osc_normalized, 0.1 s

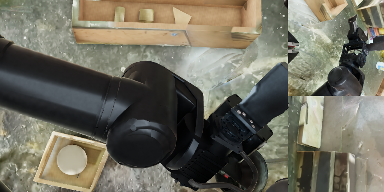R 565 -226 113, 95 16 -28, 16 -99 -2, 107. L 253 -42 230, 36 -59 -72, -77 -63 13, 7. Camera 154 192 842, 20 -7 -98, -1 -100 7

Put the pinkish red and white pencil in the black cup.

[0.000, 0.000, 0.000, 0.000, 0.000, 0.000, -1.00, -0.105, -0.046, 0.016, -0.063, -0.094, -0.117, 1.00]
